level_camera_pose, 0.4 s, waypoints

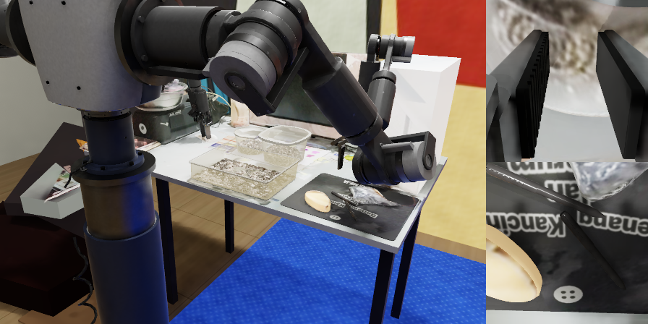R 305 445 988, -4 100 -2, 83 2 -56, 74. L -151 516 1525, 15 98 13, -65 -1 76, 23. Camera 539, 0 39 92, 100 0 0
R576611497496600498583502444074 L462629631515598513435499576023

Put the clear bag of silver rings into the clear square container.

L459630625514598512436500577024
